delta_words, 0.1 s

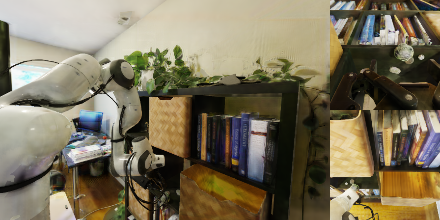R -28 505 735, 28 92 27, -70 0 72, 88. Camera 653, 0 7 100, 100 -2 0

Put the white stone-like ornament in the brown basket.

R right 2 down 60 away 43 tipaway 1 ccw 3 tipright 1
